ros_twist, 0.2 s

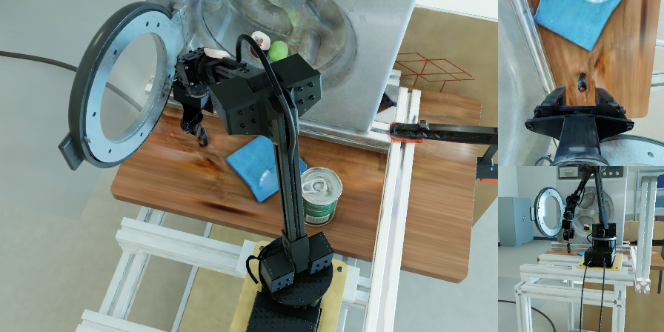R 234 219 85, 8 8 -99, -99 15 -7, 42. Camera -269 -17 864, 48 14 -86, 28 -96 -1

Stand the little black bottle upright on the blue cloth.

twist: {linear: {x: 0.002, y: 0.001, z: -0.055}, angular: {x: 0.01, y: -0.01, z: 0.00}}
gripper: {position: 0.042}
